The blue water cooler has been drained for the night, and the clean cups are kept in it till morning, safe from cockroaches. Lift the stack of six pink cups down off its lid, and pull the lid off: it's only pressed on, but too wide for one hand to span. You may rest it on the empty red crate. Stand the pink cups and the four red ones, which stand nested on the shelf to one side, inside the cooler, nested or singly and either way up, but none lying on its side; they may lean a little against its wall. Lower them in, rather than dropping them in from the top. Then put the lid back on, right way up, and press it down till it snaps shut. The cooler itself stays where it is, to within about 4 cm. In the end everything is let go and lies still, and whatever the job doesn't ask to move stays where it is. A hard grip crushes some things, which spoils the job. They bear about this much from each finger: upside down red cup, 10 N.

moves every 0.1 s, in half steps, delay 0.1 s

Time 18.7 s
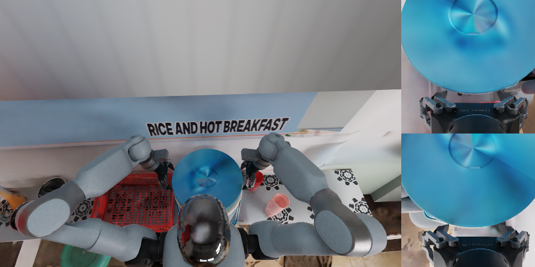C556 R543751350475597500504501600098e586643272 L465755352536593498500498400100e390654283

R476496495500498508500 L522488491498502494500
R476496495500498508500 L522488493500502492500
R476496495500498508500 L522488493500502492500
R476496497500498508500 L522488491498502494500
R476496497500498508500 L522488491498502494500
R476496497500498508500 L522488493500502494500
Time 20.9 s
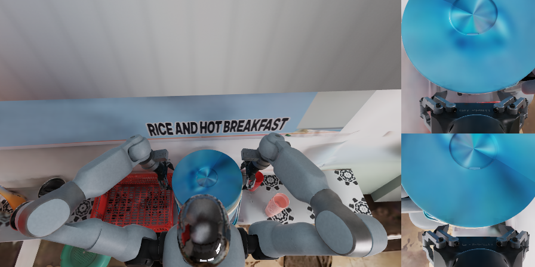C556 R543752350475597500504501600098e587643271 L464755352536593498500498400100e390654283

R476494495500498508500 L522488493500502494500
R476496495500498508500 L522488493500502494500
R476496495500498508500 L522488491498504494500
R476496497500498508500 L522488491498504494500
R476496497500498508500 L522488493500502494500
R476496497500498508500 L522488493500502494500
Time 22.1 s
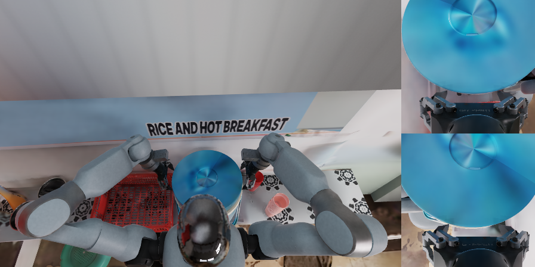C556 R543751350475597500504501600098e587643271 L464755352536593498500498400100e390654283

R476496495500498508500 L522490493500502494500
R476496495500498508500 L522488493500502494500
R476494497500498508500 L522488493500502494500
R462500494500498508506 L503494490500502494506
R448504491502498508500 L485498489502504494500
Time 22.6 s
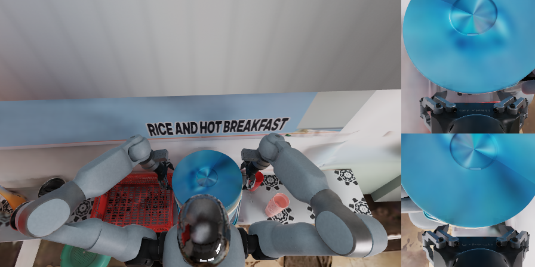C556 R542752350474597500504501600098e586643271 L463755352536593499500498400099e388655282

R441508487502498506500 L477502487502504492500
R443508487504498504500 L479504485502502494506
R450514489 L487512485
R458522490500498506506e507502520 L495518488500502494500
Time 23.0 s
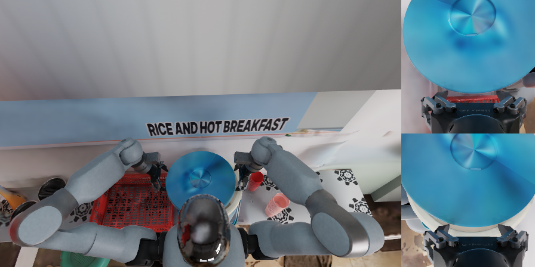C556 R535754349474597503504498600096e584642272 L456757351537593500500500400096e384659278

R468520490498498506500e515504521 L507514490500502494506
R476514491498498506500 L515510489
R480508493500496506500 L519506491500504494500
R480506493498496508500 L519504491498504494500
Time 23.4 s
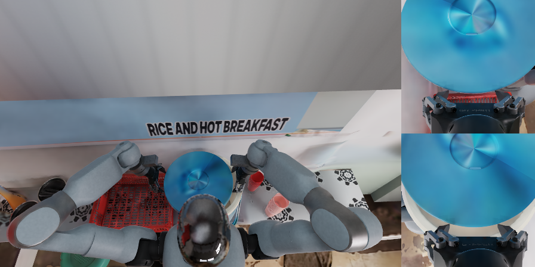C556 R533758349475597503504498600095e585642275 L454761351537593501500501400094e382660278

R480502493498496508500 L519500489498504494500
R480502491498498506500 L519496489
R481502489498498506500 L519496489
R481500489498498506500 L519496489
R481500489498498506500 L519496489
R481500489498498506500 L521496489
R480500491498498506500 L521496489
R480502491498498506500 L519496489
R490500491498498506500 L508496492496504496500
R500498494496498506500 L498494496496504496500
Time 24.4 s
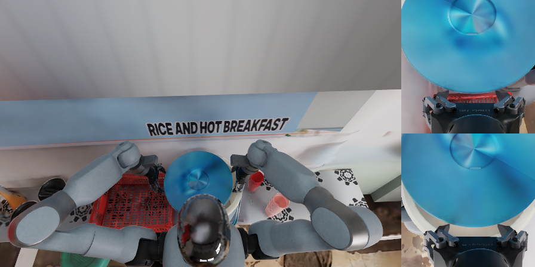C556 R533758349474597503504498600095e586642275 L454761351538593501500501400094e382661278

R510496497494498506514 L488492499494502496514
R518496503494498504507 L480492507494498496509
R544470504498500502506 L468494508485488489507
R564444503 L462496504477480481500
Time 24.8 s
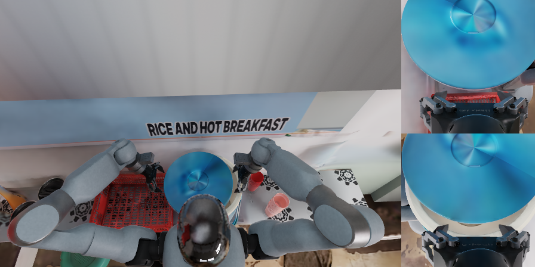C556 R537755348472596498502503600100e589644274 L450760351543590494502493400101e380663279

R571450516504518504500 L464496504473474477500e464542504
R573468522504532506500e539528450 L470496500471474474500
R575488520504540506500e540530454 L482498495469472472496
R571498524506544508500 L490500491469472474500
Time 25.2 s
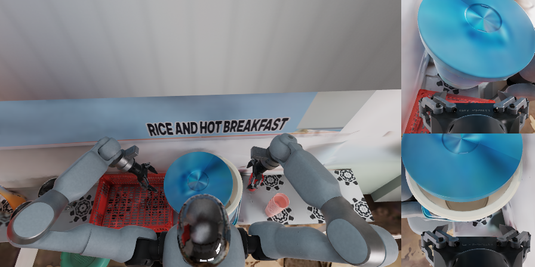C556 R553748352470595506521500598100e594648264 L445759350561578486517470406100e374671280

R571504522506546508500 L497500486469474474493
R571506520504546508500 L499500486469474474495
R567512520504546506500 L499500486469472474493e490514495
R565516521504544506500 L499500486469472474495e496506494
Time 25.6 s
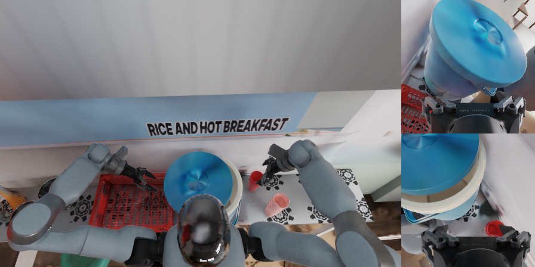C556 R567749357470593521553498585100e596651257 L445759347578560484526445420093e369677280

R557530515504542506500 L497500484469474474493
R551544515504542506500e476488499 L499500484469474474495
R538562508502538506500e473480515 L499500484469474474493
R538576504500536502500 L501498482469474472500e498502496
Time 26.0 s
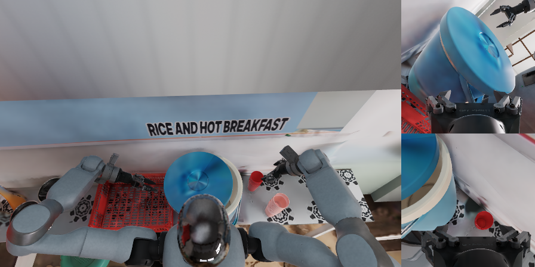C556 R578756362474591533576498565100e595651256 L444759344591541489527424441085e368679278

R524592501500532504500 L501498482469474472494e502498498
R514602501500532504500 L499502480469476476500
R504616496498530504500e537506564 L501500480469476474494
R498626494498528504500e550516579 L503498480469474472495
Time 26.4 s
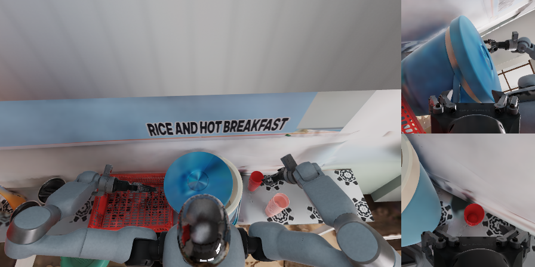C556 R583775365482589541590497544100e600652264 L444759341598521501520409464078e367680278

R497630490498526504500 L503500480467474472493
R493626490498526504500 L505498482469476472495
R491604489498522504500 L505498482469476472494
R488580491498516506500 L503500480469476474500
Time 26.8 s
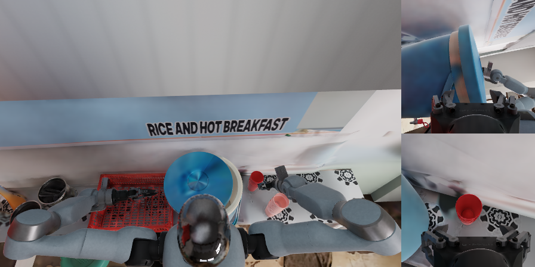C556 R585796365489589545596497528100e611657277 L444759339599505516507401486072e367681277

R492542496498508504500 L503500482475480479495
R494514496 L505498486481486483500e495510488
L504498492490494491500e495510486
L504496498
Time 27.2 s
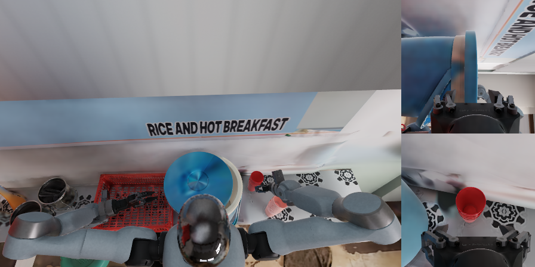C556 R583804364490589544597500523100e617663283 L444759336596495529494400503066e366682277

L502496500
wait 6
L520498503500500500495
L542498506500500500495
L554496507500500498493
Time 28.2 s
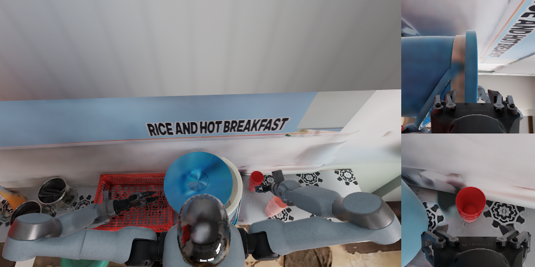C556 R583804364490589544597500523100e617663283 L448759337596496529495400503063e366683276

L556496507500500498495
L548494507500502498495
L538494506
L534496508
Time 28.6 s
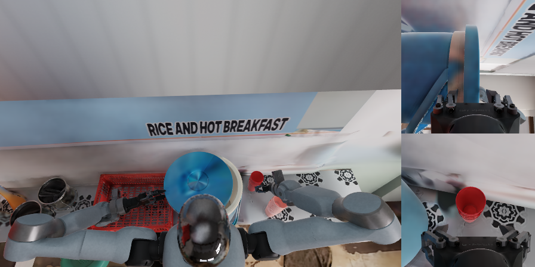C556 R583804364490589544597500523100e617663283 L458758338596495529494400503057e365685276

L534496508
L520496505500500498460
L506498500500500498460
L500502500500500500472
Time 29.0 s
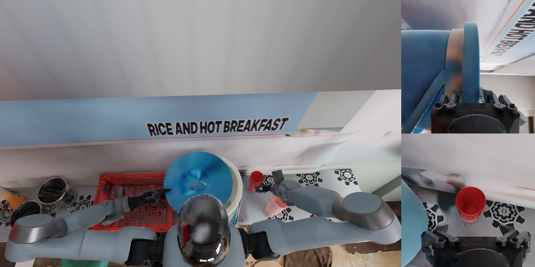C556 R583804364490589544597500523100e617663283 L462758339596495528494400503032e364687276

L500500500500500500484
L500498500500500500484
L500498500500500500484
L500490502
L500482502
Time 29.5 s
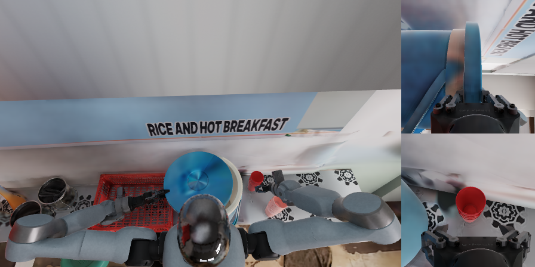C556 R583804364490589544597500523100e617663283 L462758340596496528494400503032e364686276

L500468500
L500456500
L500472500
L500490500
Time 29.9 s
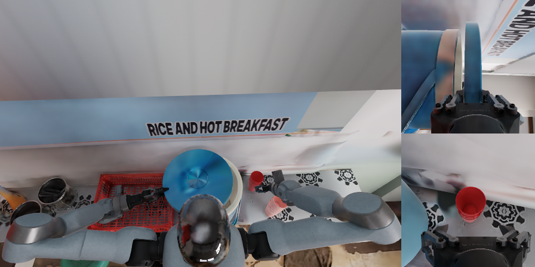C556 R583804364490589544597500523100e617663283 L461752340596496528494400503032e367680275

hold
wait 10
L483498487500488500490
L465496474500478502490
L454498464500474504490
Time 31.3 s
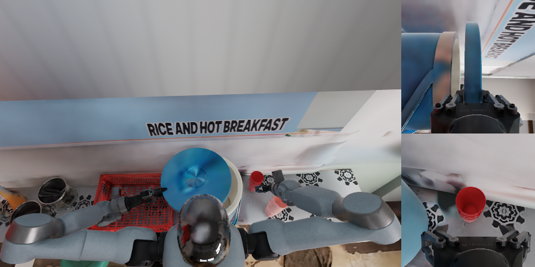C556 R583804364490589544597500523100e617663283 L457751338593496536495400502032e370675273

L450496459500472504490e536452462
L444498461498470502490e533464452
L442496463500468502490
L438502463500468502490
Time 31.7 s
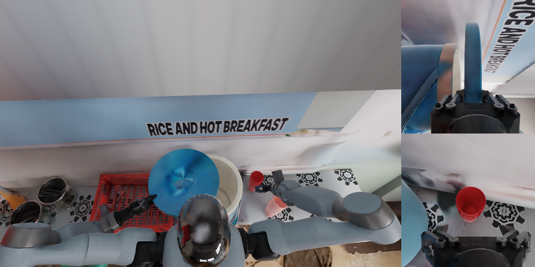C556 R583804364490589544597500523100e617663283 L445750330583497556496400500032e378666265

L436504463498470502490e522484455
L432506464498470502490e522494419
L426504468500468502490
L426506466500468502490
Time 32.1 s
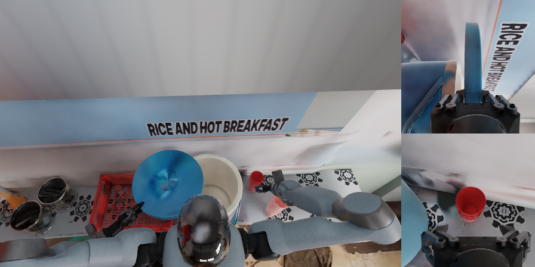C556 R583804364490589544597500523100e617663283 L432750322568498573497400500032e384664253

L426506466500468502490e546508388
L426506466500468502490e554510393
L426506466500468504490
L434508466498472504490
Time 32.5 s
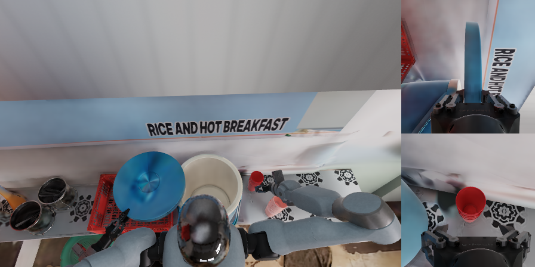C556 R583804364490589544597500523100e617663283 L416751315549499587498400500032e392665234

L439506471498474502490e547510436
L465504484500486502490e530510456
L490504493
L500504498
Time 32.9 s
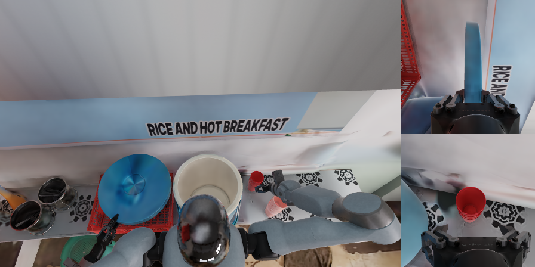C556 R583804364490589544597500523100e617664284 L409751312539499592499400500032e398666226

hold
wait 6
R491522516
R482544531
R482562537500498502495
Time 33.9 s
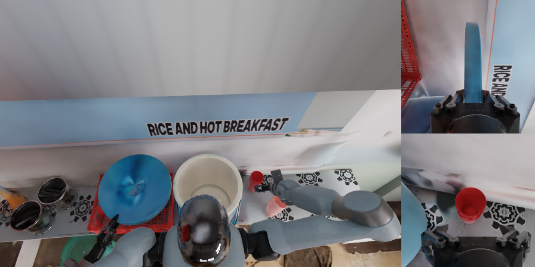C556 R583807366491589544597499523100e620667287 L409751311539500592499400500032e398666226

R486572537500498502495
R490576538500500502495
R490576538500500502495
R494560530500500500495
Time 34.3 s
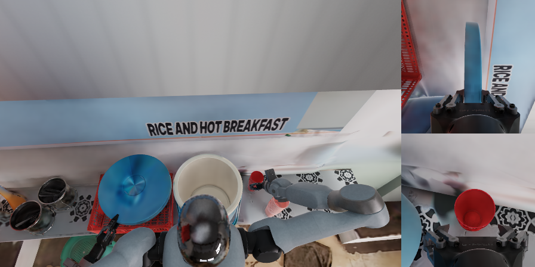C556 R579823375489589544597500524095e630685299 L409751311539500592499400500032e398666226

R495544522500502500495
R497520512500500500495
R500506504500500500495
R500500502500500500495
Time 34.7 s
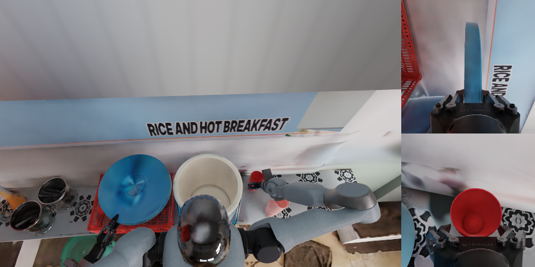C556 R579828377490589544597500524089e632694303 L409751311539500592499400500032e398666226

R500500502500500500495
R500500502500500500495
R500500500500500500495
R500500500500500500495
